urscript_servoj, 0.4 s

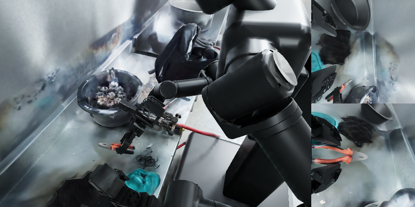R joints -7 -1 36 -93 -47 46 -25, 383 147 70, 45 53 -72, 29 -85 -44, 54. L joints 48 22 39 -140 34 40 -17, 324 395 230, 81 -11 -58, -14 -99 1, 82. Camera 59 544 844, 25 -66 -71, -93 -36 1
servoj([-0.1273, -0.0169, 0.6344, -1.6243, -0.8285, 0.8011, -0.4441]) # right
rq_move(89) # right
servoj([0.8404, 0.3900, 0.6724, -2.4418, 0.5895, 0.6990, -0.2983]) # left
rq_move(0) # left

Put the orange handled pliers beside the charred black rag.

servoj([-0.3036, -0.0100, 0.8396, -1.3895, -1.0374, 0.5888, -0.5831]) # right
rq_move(217) # right
